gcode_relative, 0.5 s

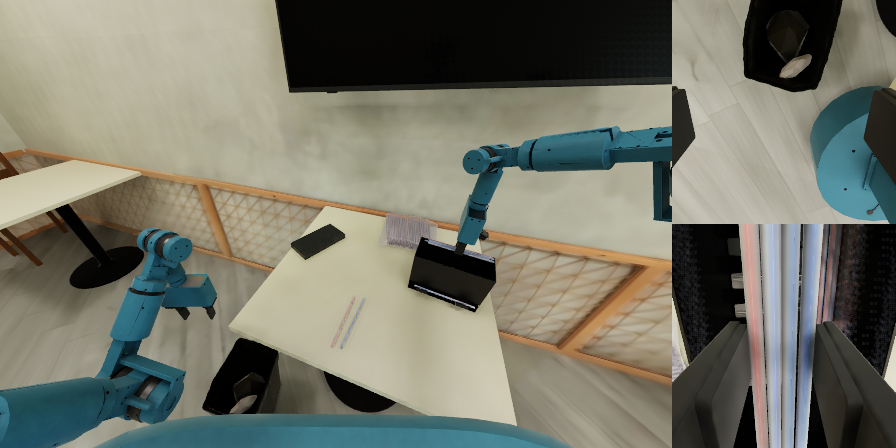R 610 -390 200, 0 0 -100, -88 47 0, 25. L 466 424 52, 1 0 -100, 2 -100 0, 72. Base. Camera 57 0 684, 82 1 -58, 1 -100 0

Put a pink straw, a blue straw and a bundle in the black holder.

T1 G91 G1 X-2.7 Y2.2 Z-93.4 A0.0 B0.3 C0.0 S22.7
